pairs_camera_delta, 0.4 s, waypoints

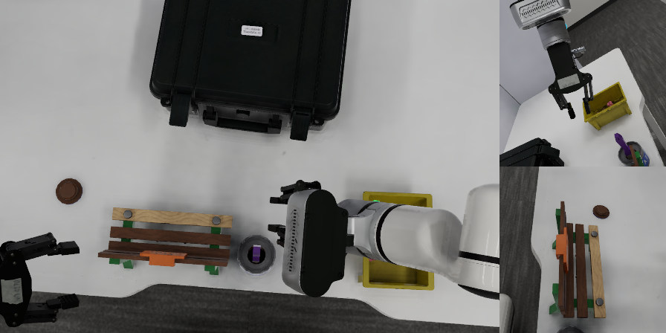R 39 60 791, -49 -2 87, 7 -100 1, 30. L -207 122 707, 86 -8 50, -8 95 29, 61. Camera 975, 0 -23 -97

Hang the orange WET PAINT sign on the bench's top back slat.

R: position x=+5 y=-3 z=-1 rotation rx=+0.6 ry=+0.8 rz=+0.2 | L: position x=+0 y=+0 z=+0 rotation rx=+0.1 ry=+0.1 rz=+0.1 grip=+1
